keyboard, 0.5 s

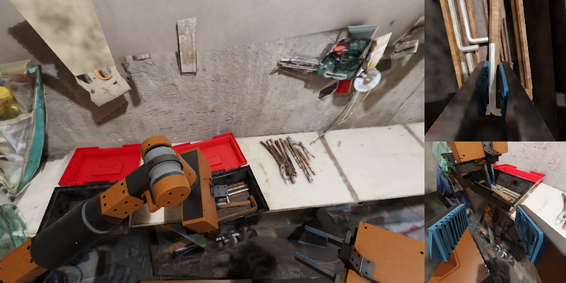R 190 445 67, -75 43 51, 56 -1 83, 49. L 5 521 176, 31 95 4, 12 0 -99, 9. Camera 566, 0 81 59, 100 0 0

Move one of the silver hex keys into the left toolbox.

L> f7 x9
